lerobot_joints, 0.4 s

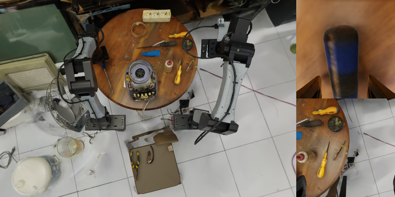R joints -12 77 98 -83 -6 -11, 279 -270 303, 47 2 -88, 2 -100 -1, 98. L joints 5 110 72 -52 0 -15, 336 260 19, -1 0 -100, 34 -94 0, 53. Camera -89 2 1104, 19 0 -98, -1 -100 0
{"right_j1.pos": -11.8, "right_j2.pos": 77.0, "right_j3.pos": 97.7, "right_j4.pos": -83.2, "right_j5.pos": -6.4, "right_j6.pos": -11.2, "right_grip.pos": 100, "left_j1.pos": 5.0, "left_j2.pos": 109.6, "left_j3.pos": 71.7, "left_j4.pos": -52.3, "left_j5.pos": 0.0, "left_j6.pos": -15.0, "left_grip.pos": 54}

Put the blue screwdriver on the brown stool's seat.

{"right_j1.pos": -11.8, "right_j2.pos": 77.0, "right_j3.pos": 97.7, "right_j4.pos": -83.2, "right_j5.pos": -6.4, "right_j6.pos": -11.2, "right_grip.pos": 100, "left_j1.pos": 4.9, "left_j2.pos": 109.7, "left_j3.pos": 70.8, "left_j4.pos": -51.5, "left_j5.pos": 0.0, "left_j6.pos": -14.9, "left_grip.pos": 54}
